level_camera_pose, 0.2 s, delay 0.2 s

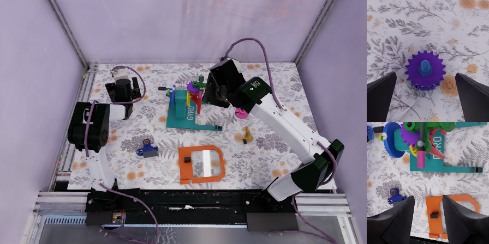R 85 679 503, -23 71 67, 94 35 -5, 40. L -294 886 705, -28 39 88, 95 0 30, 80. Camera 965, -1 86 51, 100 1 0
R521670376477571567594535495040 L426722426472539588595500530080

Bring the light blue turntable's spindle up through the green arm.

R521670376477571567594535495041 L425728429472539588595501530081
